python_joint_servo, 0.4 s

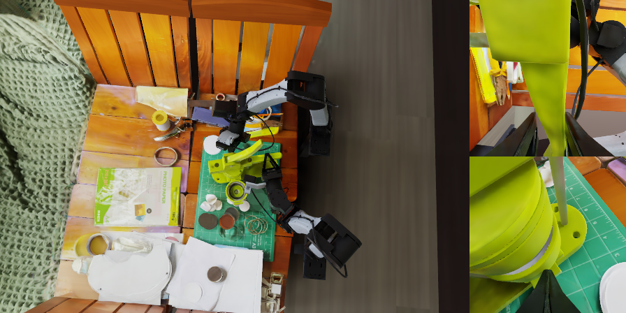R joints 2 107 58 -28 -50 -58, 340 -92 56, 13 77 -63, 93 -32 -20, 0. L joints -39 86 15 65 35 -88, 209 -64 151, 27 -96 -10, 6 -8 99, 24. Camera 298 251 1531, 2 -22 -98, -100 -9 0
right.servo_j([0.031, 1.861, 1.005, -0.483, -0.865, -1.011])
right.gripper.move(0.000)
left.servo_j([-0.681, 1.501, 0.256, 1.128, 0.603, -1.540])
left.gripper.move(0.024)

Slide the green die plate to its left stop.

right.servo_j([0.011, 1.860, 1.042, -0.563, -0.895, -1.058])
left.servo_j([-0.682, 1.509, 0.256, 1.077, 0.602, -1.534])
left.gripper.move(0.018)
